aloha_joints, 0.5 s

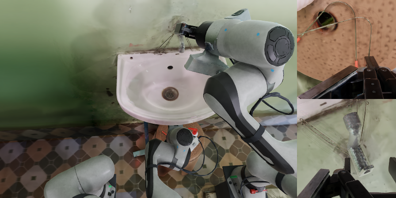R joints -7 -45 39 -111 16 129 42, 365 1 1043, 77 28 -58, -3 92 40, 55. L joints 24 -67 -103 -144 -77 134 -65, 237 -8 404, 33 2 -94, -65 73 -21, 2. Camera -156 178 1511, 51 -7 -86, -8 -100 4
[0.419, -1.177, -1.795, -2.512, -1.338, 2.331, -1.129, 0.02, -0.124, -0.782, 0.672, -1.939, 0.280, 2.256, 0.725, 0.63]

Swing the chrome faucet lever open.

[-0.231, -1.378, -1.579, -2.767, -0.757, 2.225, -1.129, 0.00, -0.122, -0.787, 0.669, -1.945, 0.280, 2.257, 0.723, 0.63]
